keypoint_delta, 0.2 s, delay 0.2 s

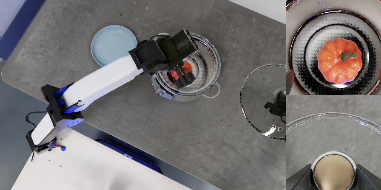R 419 555 90, 25 66 71, 94 0 -34, 45. L 119 624 218, 43 87 24, 47 1 -88, 88. Camera 796, 0 98 17, 100 0 0

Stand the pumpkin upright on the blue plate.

R500500500543500485457500515 L516530504500503498489503502
